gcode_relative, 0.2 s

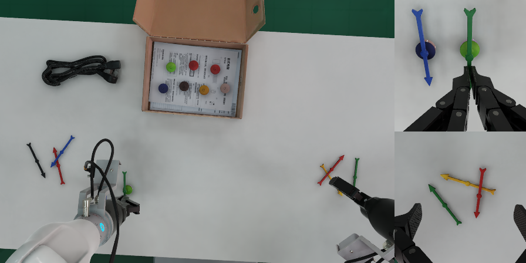R 396 -308 97, 0 0 -100, 60 80 0, 99. L 357 221 45, -8 0 -100, 0 -100 0, 3. Camera 589 40 835, -7 0 -100, 2 -100 0

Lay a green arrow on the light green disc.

T2 G91 G1 X-0.6 Y-1.2 Z-9.3 A0.0 B0.0 C0.0 S0.0
